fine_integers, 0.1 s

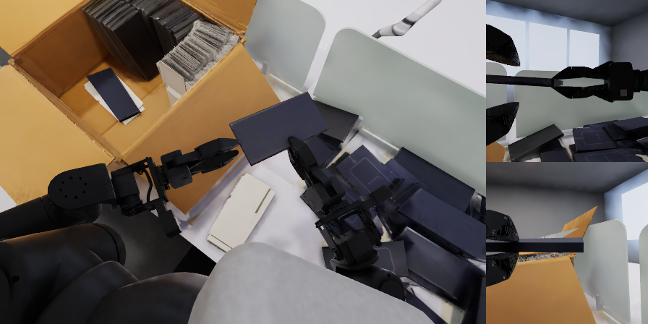R 410 128 290, 46 89 -4, -7 -1 -100, 13. L 322 223 295, 86 -51 -6, -5 3 -100, 51. Camera 132 63 900, 27 20 -94, 59 -81 0
40989,12785,29032,-15632,4310,-3198,1341,32159,22336,29477,-9387,16460,-15502,5052

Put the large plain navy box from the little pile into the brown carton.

40776,13070,29164,-15641,4237,-3137,0,34160,21094,29507,-9306,16455,-15564,5018
